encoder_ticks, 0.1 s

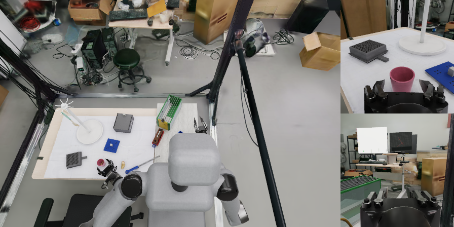R joints -84 71 21 118 13 -7 4, 496 -148 166, 97 24 -9, 24 -97 0, 40. L joints 127 -50 -36 -121 -53 -26 -55, 190 545 33, 58 70 -42, 77 -64 1, 74. Camera -105 30 1365, 47 1 -88, 1 -100 -1
1093,2852,2283,3395,2198,1969,2088,40,3495,1479,1640,676,1445,1748,1427,74

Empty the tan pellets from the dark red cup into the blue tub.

1093,2852,2283,3395,2198,1969,2088,40,3487,1468,1634,687,1445,1762,1443,36
